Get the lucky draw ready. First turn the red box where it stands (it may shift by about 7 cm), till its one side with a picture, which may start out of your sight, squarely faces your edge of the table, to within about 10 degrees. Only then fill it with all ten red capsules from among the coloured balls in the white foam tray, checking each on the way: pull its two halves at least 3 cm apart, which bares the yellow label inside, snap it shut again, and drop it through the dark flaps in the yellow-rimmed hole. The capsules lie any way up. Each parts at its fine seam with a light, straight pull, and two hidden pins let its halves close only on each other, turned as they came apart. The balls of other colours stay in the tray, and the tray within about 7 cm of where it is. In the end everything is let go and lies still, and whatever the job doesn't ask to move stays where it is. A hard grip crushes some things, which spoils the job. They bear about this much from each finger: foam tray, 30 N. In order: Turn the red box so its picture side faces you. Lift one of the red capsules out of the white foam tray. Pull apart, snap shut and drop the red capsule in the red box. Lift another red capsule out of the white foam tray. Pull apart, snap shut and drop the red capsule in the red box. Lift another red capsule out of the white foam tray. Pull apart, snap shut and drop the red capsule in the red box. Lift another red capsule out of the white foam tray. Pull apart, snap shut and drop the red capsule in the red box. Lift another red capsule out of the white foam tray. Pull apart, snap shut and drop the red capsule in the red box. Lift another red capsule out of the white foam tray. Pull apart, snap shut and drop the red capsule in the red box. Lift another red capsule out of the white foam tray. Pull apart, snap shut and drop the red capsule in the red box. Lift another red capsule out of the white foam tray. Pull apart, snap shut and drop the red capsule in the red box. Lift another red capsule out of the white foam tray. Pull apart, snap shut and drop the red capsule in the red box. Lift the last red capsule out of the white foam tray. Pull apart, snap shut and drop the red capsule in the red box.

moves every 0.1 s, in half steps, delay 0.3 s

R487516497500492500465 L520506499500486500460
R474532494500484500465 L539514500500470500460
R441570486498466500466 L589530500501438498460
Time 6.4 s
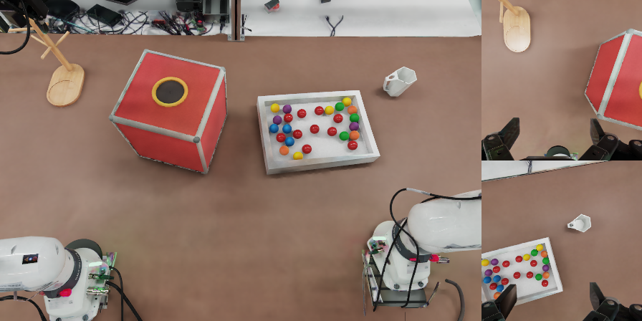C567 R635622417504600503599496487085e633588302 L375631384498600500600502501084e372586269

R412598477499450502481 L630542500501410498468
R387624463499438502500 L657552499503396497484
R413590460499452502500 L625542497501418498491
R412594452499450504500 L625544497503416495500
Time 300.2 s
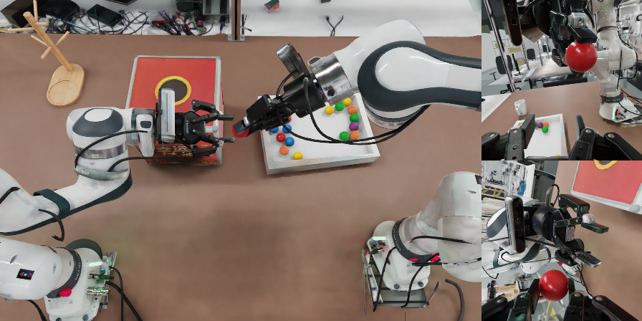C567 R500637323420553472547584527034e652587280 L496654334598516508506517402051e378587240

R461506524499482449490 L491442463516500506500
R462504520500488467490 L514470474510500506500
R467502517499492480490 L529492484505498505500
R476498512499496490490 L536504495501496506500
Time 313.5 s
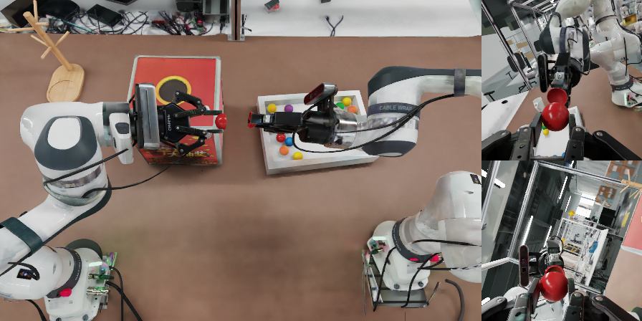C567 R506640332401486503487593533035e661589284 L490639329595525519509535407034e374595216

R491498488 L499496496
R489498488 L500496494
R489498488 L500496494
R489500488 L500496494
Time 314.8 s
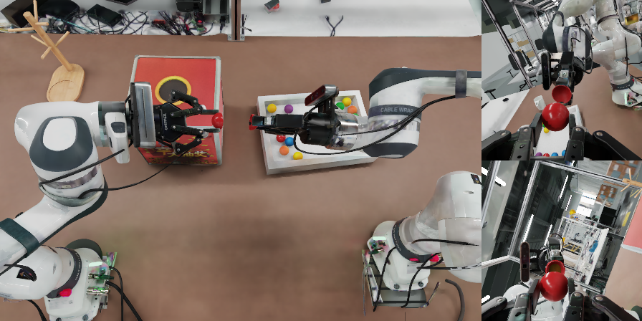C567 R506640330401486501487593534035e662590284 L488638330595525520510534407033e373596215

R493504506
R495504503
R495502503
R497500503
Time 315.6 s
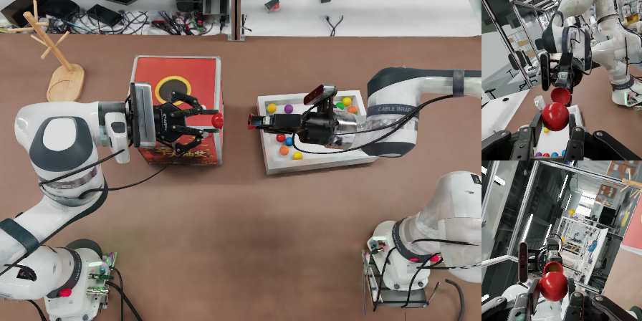C567 R505641331401486501487593535035e660589284 L488638330595525520510534407033e373596215

R480486476500486508490 L527496485500514492490
R468484473501482510490 L541496481499518488490
R461488475501482510490 L547498484498520486490
R464494487501490506490 L543500497499514488490
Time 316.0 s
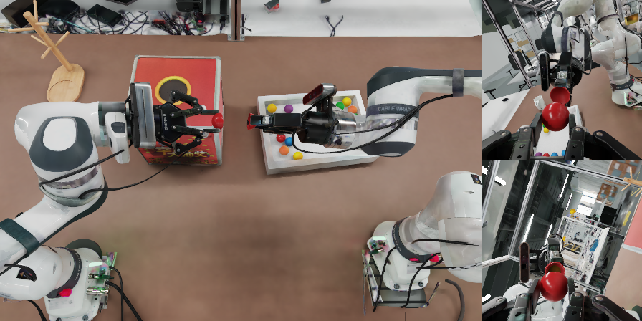C567 R505640330401485500486593534035e659589284 L489638329595525519509534406033e373596215

R469500493500494502490 L539500507499510490490
R479500497 L534496512499506490490
R487496497 L532494512500504492490
R493494498 L528492512500502492490
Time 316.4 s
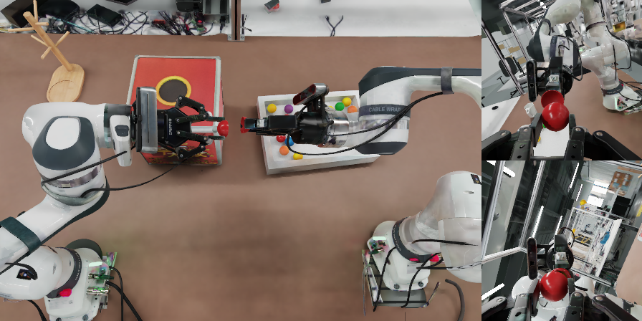C567 R501638327402480492479592533035e655587285 L492639325597523512503534406033e374595217

R497494497 L526492512500502492490
R499496496 L524492513500502492490
R499496496 L522492513500502492490
R500496498 L519496512500502494490
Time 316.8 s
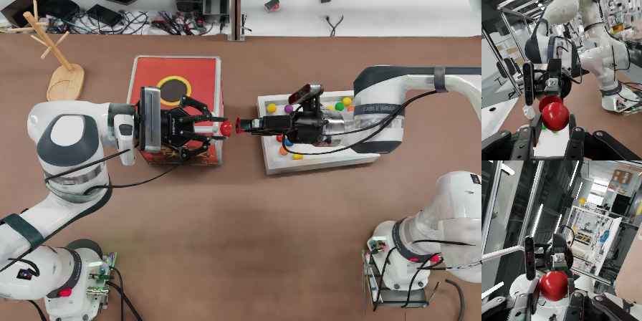C567 R499638327402481491479592533035e652587286 L493639325597523510502533406033e374594219

L513498511
L508500506
L501498504
L498496500
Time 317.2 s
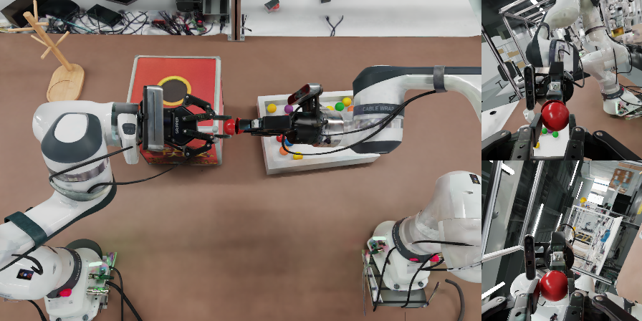C567 R498638327402480491478592532035e652587286 L496638326597520510503533406033e375593221

R501498496 L497496497
R501498496 L497496497
R501498496 L495498497
R501498496 L495498497
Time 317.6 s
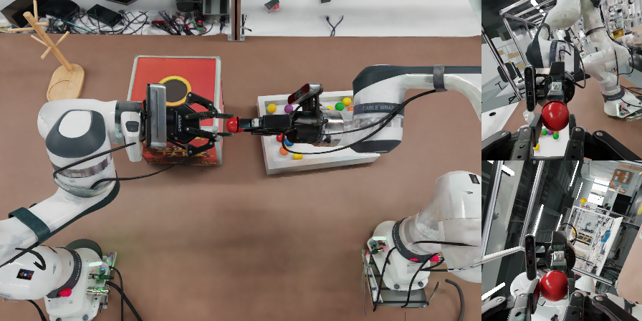C567 R499638327402480491478592532035e652587287 L497638327598519510503533406033e375592223

L495500497
L495500497
L495500497
L495500497
L497500497
R500498498 L497500497
R494496493 L503500495
R487494491 L511502493
R483492490500498500490 L515502492500502500490
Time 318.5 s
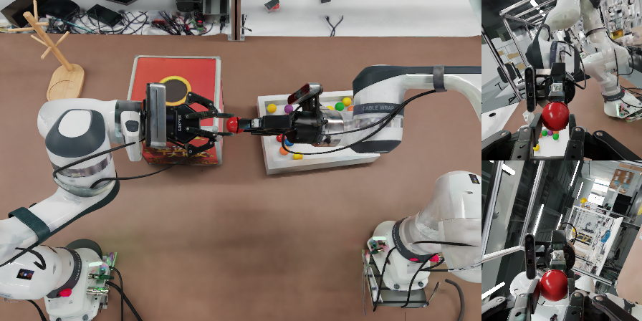C567 R498637327402480491478592533035e652587287 L497638327598519509503533406033e375592223

R481490488 L518502491
R481490490 L519502493
R481492490 L517502494
R483492496 L514502498
R485492498 L515502500
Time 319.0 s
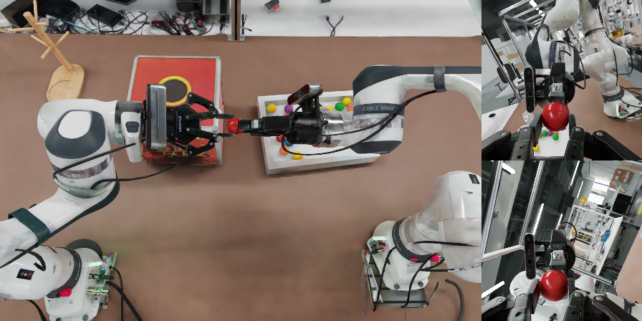C567 R498637326402480490478592533035e653587287 L497638326598519509502534406033e375592223

R485492498 L515502500
R485492498 L515500500
R485492498 L515502500
R485492498 L515502500
R485494498 L515502500
R485494498 L515502500
R485494498 L515502500
R485494498 L515502500
R485494498 L515502500
R485494498499498502516 L515502500
R485494498499498502516 L515502500
R485492498499498502516 L515502500
R485494498499498502512 L515502500
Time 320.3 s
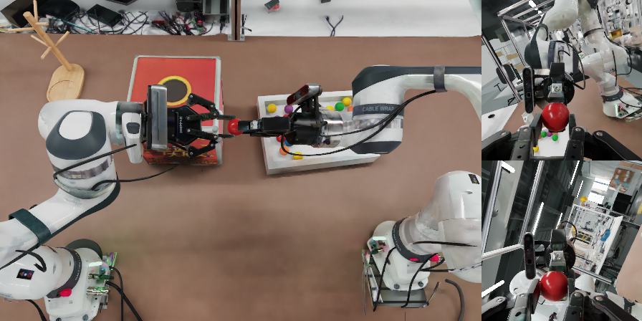C567 R498637325402481490478592533035e653587287 L497638326598519509502534406033e375592222

R491504506 L508500506
R498510515 L503500512
R500512515 L500502515
R502510514 L501502512
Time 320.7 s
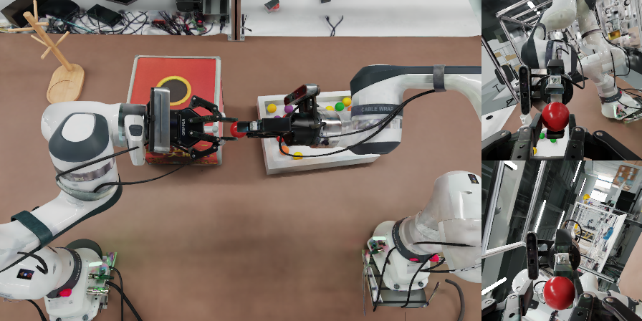C567 R496635323403480488477591534050e652587287 L499638324598519508501534406033e376592222

R503506512 L502502508
R505502511 L501502506
R504500509
R518500506 L491498498
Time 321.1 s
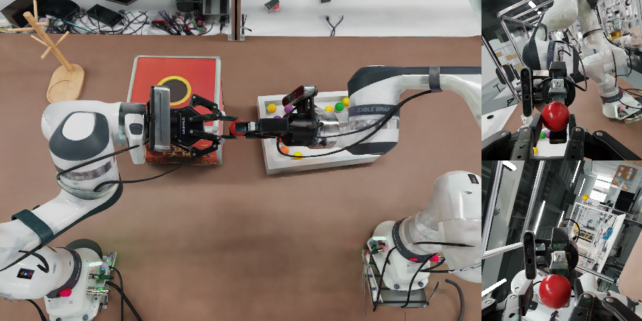C567 R495636324403480489477592533050e650587287 L499638325598519508502533406033e376592223

R530504503 L484496496
R556518509503496497500 L460498506499500502490
R581532510509490494500 L440500515497500505490
R595554525524478488500 L414512544491498513490
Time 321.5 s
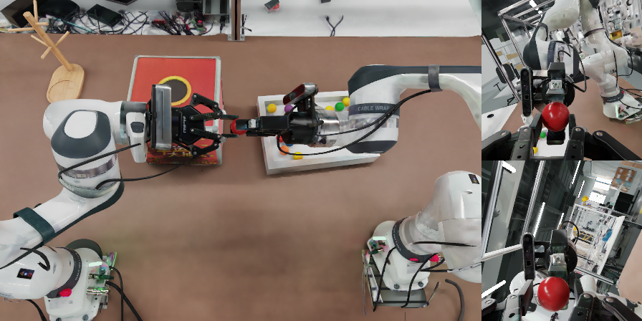C567 R496636326403480490477592533050e650586287 L499638326598519509502533406033e376591224

R600568536537468482500 L400524562484498518490
R591582551547460476500 L392534585477496522490
R575598561556456469500 L391542600473494523490
R556612573561452464500 L398548609471494524490
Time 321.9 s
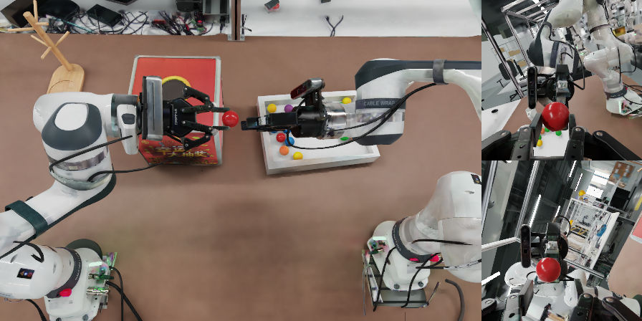C567 R504643331402486483480590539050e651587287 L492639332597522511504532405033e376591225

R539622579564450459500 L405550615471496524490
R531630583566448458500 L412556615471498522490
R532636585568446460500 L414562615472498521490
R539636587570444459500 L416566614474500519490
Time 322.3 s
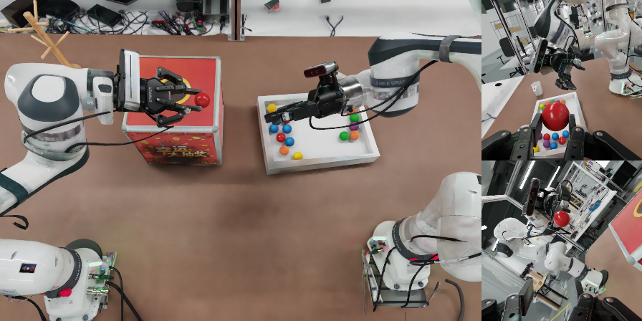C567 R518655341408506462482579558050e646586289 L475644349593535514506523403033e378589231

R545632590571442461500 L415570612474500519490
R550626592569442462500 L419570603475500517490
R553618594569442464500 L423570596475500515490
R557614595567442464500 L445572568478502512490
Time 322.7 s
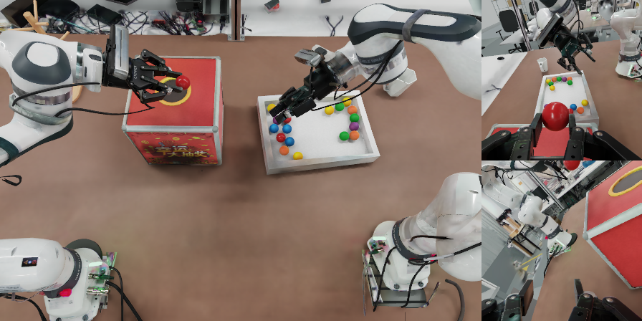C567 R524674354423539449481561577050e627587297 L461654368588546514509513401033e379586248

R558610599567442464500 L462574545482502511490
R557610601570442466500 L481574515485504508490
R553608602570442466500 L493574498490502509490
R550606599570442466500 L495560489494502508490
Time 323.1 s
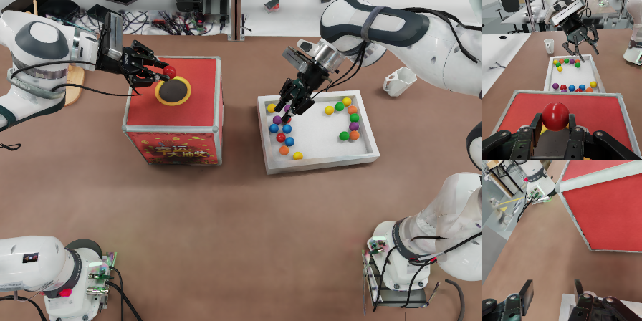C567 R533692367449570450469539587050e612591302 L450665384584553512511505401033e377586266

R547604597569440464500 L498548484496504509490
R546602591565442465500 L501530479498504507490
R544602586562444468500 L503518479500506506490
R537602563547452476500 L502512477500506506490
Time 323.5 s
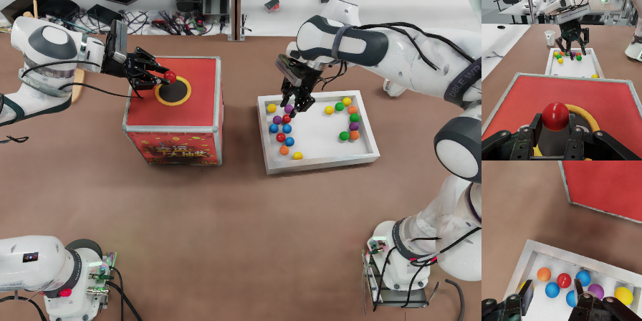C567 R542710382475591468452517586050e603595305 L448675388583554510512500401033e376587275

R530598544536462480500 L502510477500504506490
R519574524522472488500 L502508477500504506490
R512552514513480493500e485514512 L500508477500504506490
R503522505508484498500e502502508 L501508479500504506490
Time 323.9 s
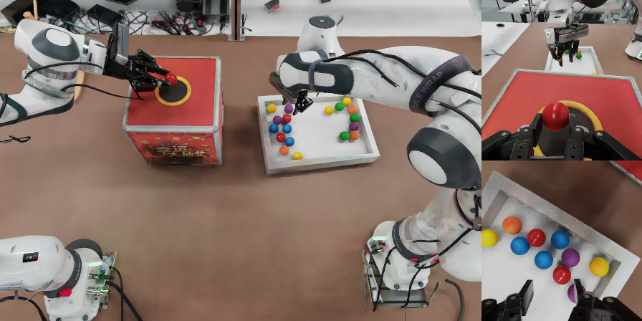C567 R548727395495600492436503577050e594600305 L448677388583555510512500401033e376587276

R501500504506486500500 L498504484500502506490
R501486506505488503500 L497500488
R501482504505488503500 L496496491
R499482502505488503500 L496494493
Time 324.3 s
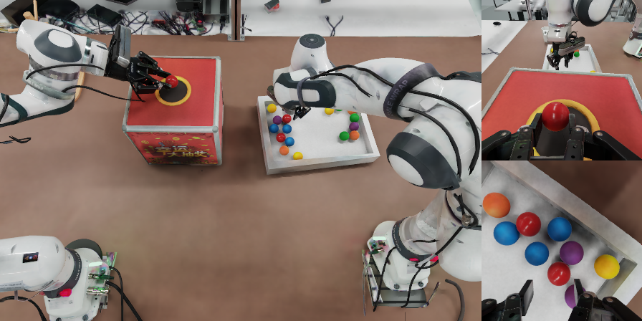C567 R550737396501600498432502573050e588604307 L448678386582556508510500401033e376587276

R498482500505488503500 L497494495
R497484497503490503500 L497496497
R500486492500494502500
R502488491
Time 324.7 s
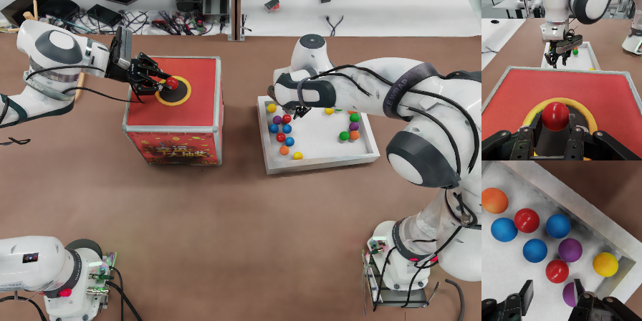C567 R550737398501600499431501572050e588604307 L448678385582557508510500400033e376587275

R504492491
R502496493
R501502496
hold
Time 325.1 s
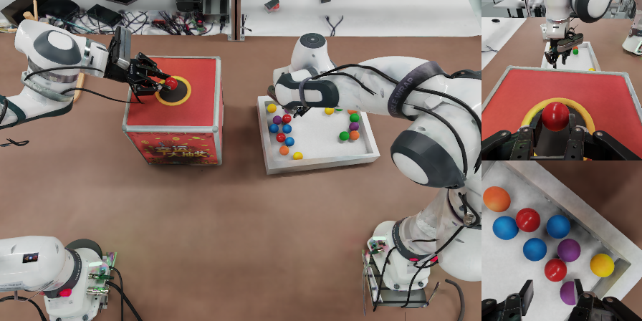C567 R549735398501600500428500570050e590603307 L448678385581558509510500401033e376587274

R500504502
R499504504
R499502504
R499502504
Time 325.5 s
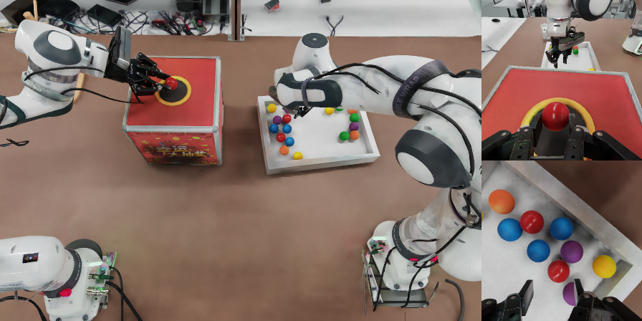C567 R550735396500600500428500570050e591602307 L448678385581558508511500401033e376587274

R499502504
R499502504
R499502504
R499502504
R499512504 L500500502500502498518
R499520504 L500500502500502498518
R497538503 L502500501500502498518
R497556503 L502500501500502498512
R496564501
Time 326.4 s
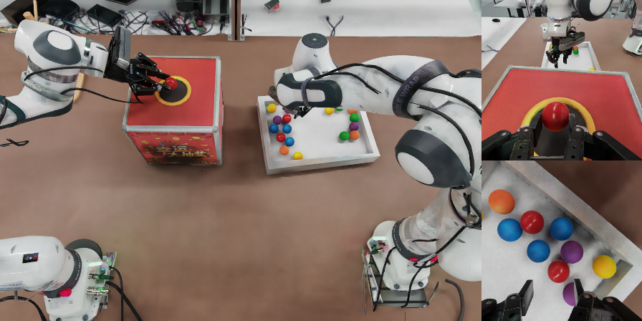C567 R550735397500600500428500570050e591602307 L448678385581558509511500401037e376587274

R495566503
R495554503
R493540506 L502498501
R491524506 L502496501
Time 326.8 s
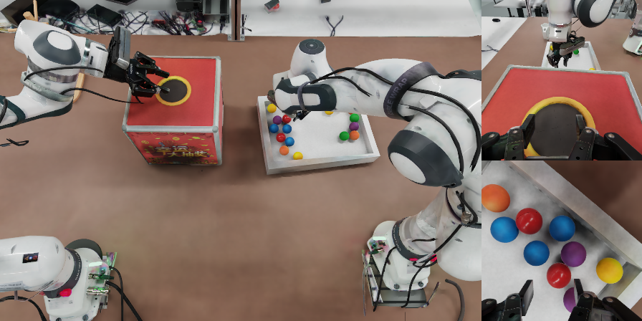C567 R550741396501600500428501570050e588604308 L448678385581558509511500401051e376587274

R489512507
R487506507
R487504507
R487504507
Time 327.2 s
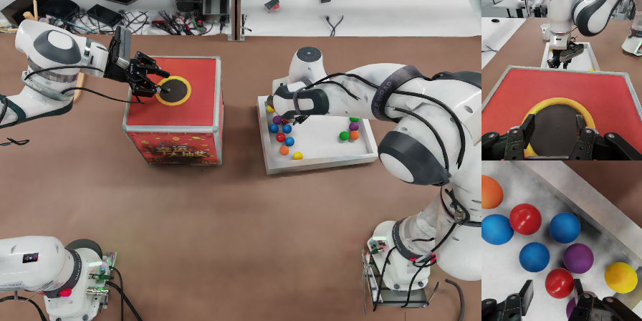C567 R551746396502600500428501570050e586607310 L448678385582557508510499401052e376587275

R491506506
R495506505
R499506502
hold
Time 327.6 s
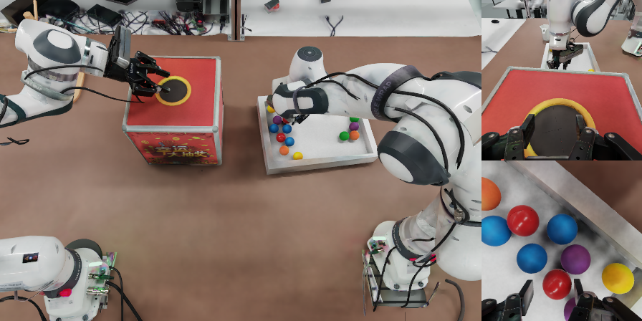C567 R550746396501600500428500570050e586607310 L448678385582557508510499400052e376587275

hold
hold
R499496496
R499496496
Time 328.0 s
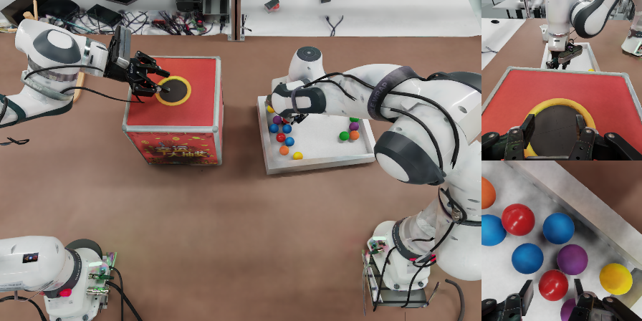C567 R549747397500600500428500570050e585608310 L448678385582557508510500400052e376587275

R501496496
R501498496
R501498496
R501498496
R500496498
R500496498
hold
R500496498500500502460
R500496498500500502460
R500496498500500502460
R501496498500500500466
R501496498500500500466
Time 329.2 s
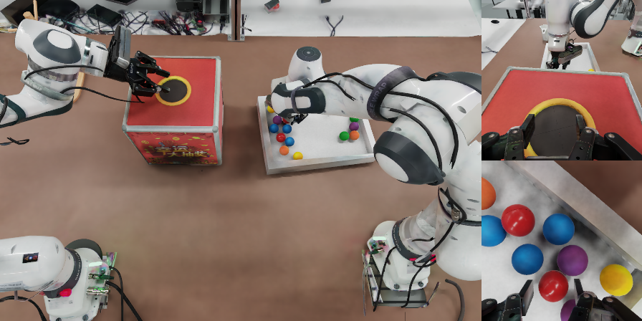C567 R549747397501600500428500570042e585608310 L448678385582557508510500400052e376587275

R501496498500500500467
R501482498 L500488500
R501466498 L500474500
R500430494499502502490 L501442496
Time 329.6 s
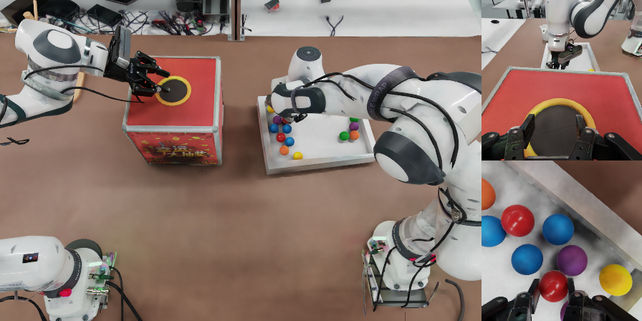C567 R549747397500600500428500570034e585608310 L448678385582557508510500400052e376587275

R502398491 L500412494
R491370471493510512490 L506400474
R477356450489520521490 L511400454
R461354421480532536490 L520420425
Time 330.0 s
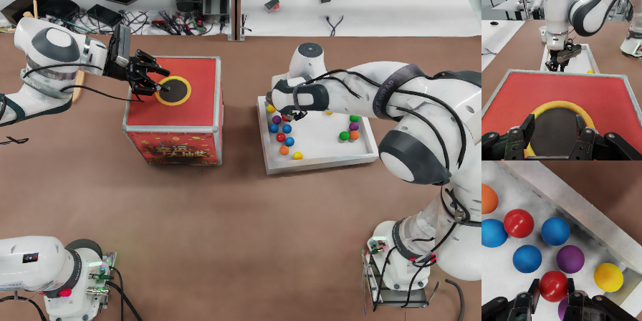C567 R548742397498600499428499570034e588606309 L448675385582556507509500400052e376587274

R451358397475542548490 L527440402499496504500
R441364381469548555490 L533458386499494504500
R439368373467550558490 L535464378499494504500
R436370370466550560490 L537464377499492502500
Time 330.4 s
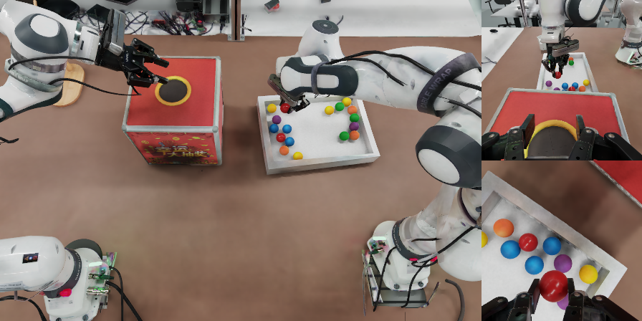C567 R542721393484599494435494576034e600596304 L451662381583555506508500400052e377586266

R432370371464550561490 L535462380500492500500
R433370373469548555490 L534464384500490500500
R434372377471544549490 L532466389500490500500
R434372379476536535490e621494438 L528470398500490500500
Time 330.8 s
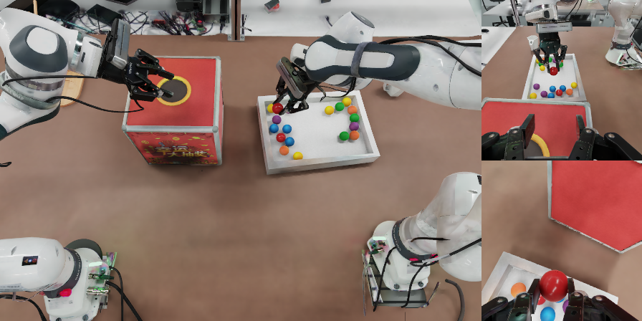C567 R531700378452586486456490589034e619588297 L457657365582557505506500400052e378585251

R434374379480528526490e602500439 L526472407500492500500
R436374386486522516490 L523476414500492498500
R438376394488520511490 L523478420500492498500
R439378400490518509490 L523478422500492498500
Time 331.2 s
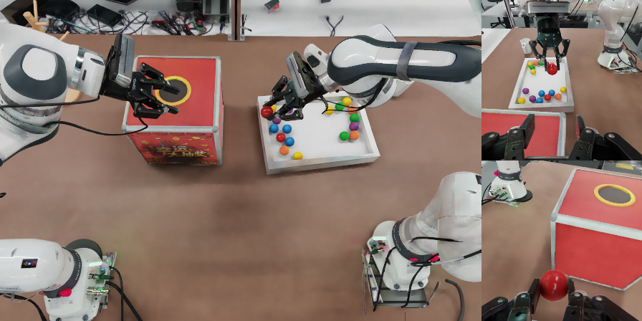C567 R519679360429569487475493597034e638585289 L463653351581558505506500400052e379588235

R442382403492518508490 L523478422500490498500
R444388409493516506490 L528482425500490498500
R443392415493516506490 L531486426500490498500
R453412436495514503490 L549508442500490500500
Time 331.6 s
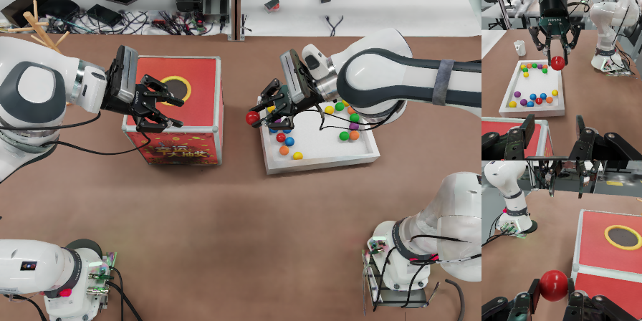C567 R507658343422561488482497598034e648586282 L467650340582558505506500400052e378591224

R460432457494512501490 L566528460502490500500
R476466486496510499490 L593558485502490500500
R486488503497510497490 L612580502500490500500
R493502514497510495490 L624592516500492498500
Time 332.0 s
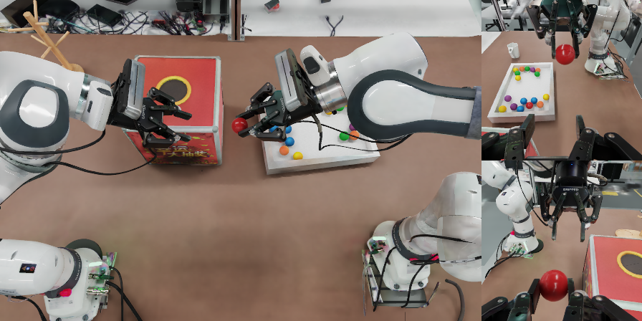C567 R499641328418557489486498599034e653587277 L473648329582557504506499400052e377595217

R496506516497508495490 L628594525
R495506514499508494490 L609572532
R495506512499508494490 L589552535
R492504510499506496490 L557526537497496497500
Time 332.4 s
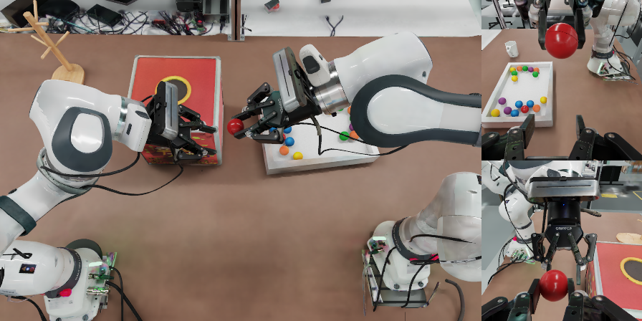C567 R497637325418556490487499599034e653587276 L488659326581558508509501400052e380594220

R492504508 L533508533499494496500
R491504506 L517498527501494496500
R493504506 L509496520501494498500
R493504506 L506498517503494497500
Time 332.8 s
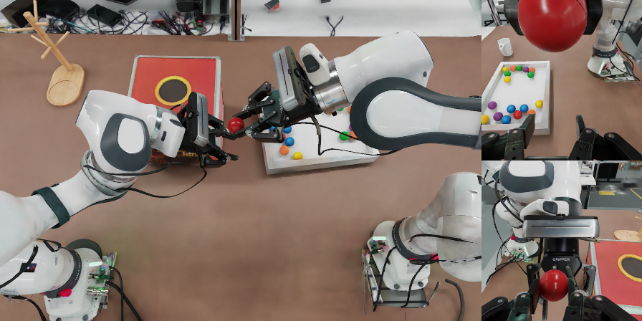C567 R498638326418557491489499599034e653587276 L500668327581558506507499400052e384589233

R493504504 L504498516504494499500
R495502503 L503500514502494500500
L502500508
L501498506
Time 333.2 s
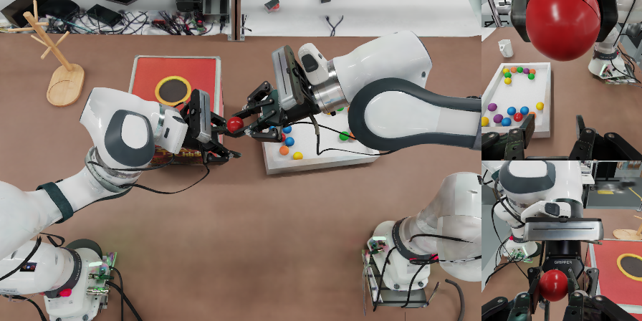C567 R497638327418557492490500599034e652587276 L501668329582558506508499400052e385588236

hold
hold
hold
hold
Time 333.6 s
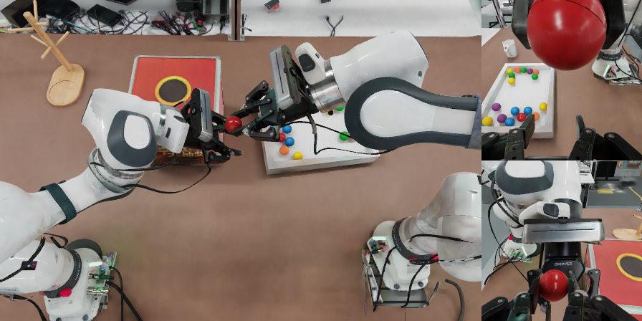C567 R496638327419557492490500599034e651586276 L501668330581557508510500400052e386588236

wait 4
R503500497489500505490 L491492498503500495500
R503500497480502511490 L483484498506502490500
R503500495456502522490 L463464499515504480500
R502502493438502532490 L441448496522508472500
R503506489422500543490 L424432486528510464500
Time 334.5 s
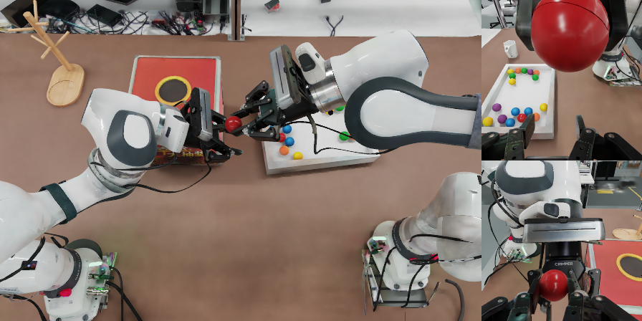C567 R496638327418557492491501600034e651586277 L501667331582556509510500401052e386589236

R503508489415500546490 L415420476531510461500
R503508487413500547490 L420412462535510460500
R501508487411502547490 L429408454535510458500
R499506488413504547490 L444410448535510458500
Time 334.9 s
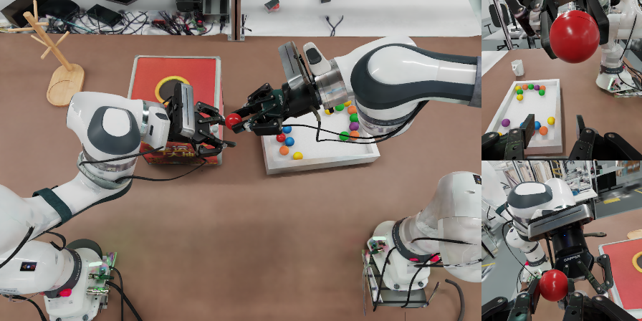C567 R496637328410538480492531595034e653587282 L496661334590542511509507401052e383589233

R497508488413504547490 L456412447535510458500
R498508490424504542490 L479424452531510461500
R497510495433506536490 L499436457528510466500
R495510497453506526490e458494515 L522454465521508476500
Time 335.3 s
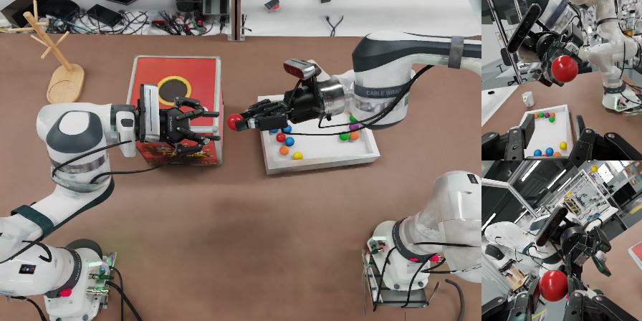C567 R497637327404502471480568571034e652587289 L488648332597521513509521403052e379592223

R497508497470504518490e467496508 L534470473514506484500
R497506497482504511490 L542484479508506490500
R498502500489504507490 L547492484505506495500
R500500502493504504490 L543498491503504497500
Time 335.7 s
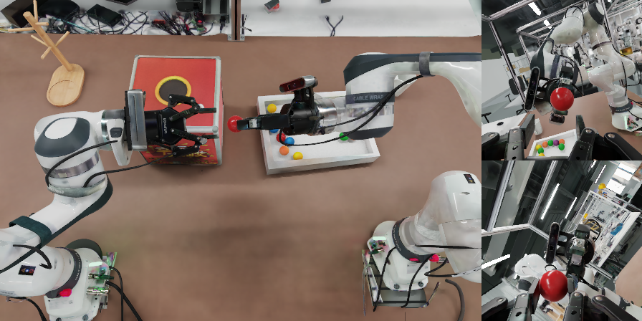C567 R497637326406477476468583546034e647587292 L489639329599504512511532406052e377593220

R502500501495502503490 L535500499
R502500500495502503490 L523502502
R502502500495502503490 L515502502
R501504498 L509504502
